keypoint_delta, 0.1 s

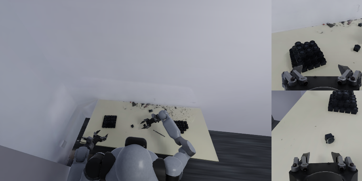R 105 1194 506, -72 69 -11, -17 -3 98, 58. L -279 1103 399, 32 57 76, 92 0 -38, 90. Camera 1266, 3 76 65, 100 -3 0

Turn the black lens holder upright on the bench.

R480506524511502490499502478
